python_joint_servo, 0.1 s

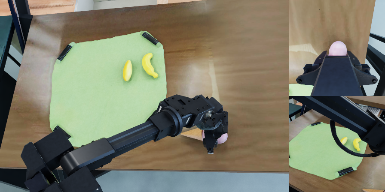R joints -46 13 22 -2 53 43, 220 -232 26, 1 -1 -100, -100 -3 -1, 42. Camera -9 -261 730, 40 23 -89, 11 -97 -21
arm.servo_j([-0.803, 0.221, 0.384, -0.043, 0.921, 0.751])
arm.gripper.move(0.042)

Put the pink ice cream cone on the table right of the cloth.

arm.servo_j([-0.804, 0.241, 0.383, -0.053, 0.919, 0.761])
arm.gripper.move(0.032)
